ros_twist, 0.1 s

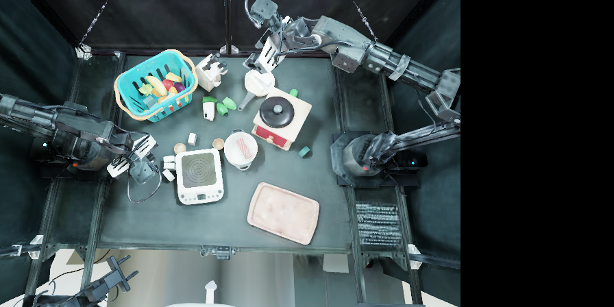R 222 -71 282, 34 59 -73, -86 51 0, 62. L -68 244 100, -23 -20 -95, 69 -72 -1, 35. Camera -234 -28 876, 27 2 -96, 2 -100 -1

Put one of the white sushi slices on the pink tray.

right_twist: {linear: {x: 0.002, y: -0.023, z: 0.001}, angular: {x: -0.01, y: 0.01, z: -0.04}}
right_gripper: {position: 0.062}
left_twist: {linear: {x: 0.000, y: 0.000, z: 0.000}, angular: {x: 0.00, y: 0.00, z: 0.00}}
left_gripper: {position: 0.035}
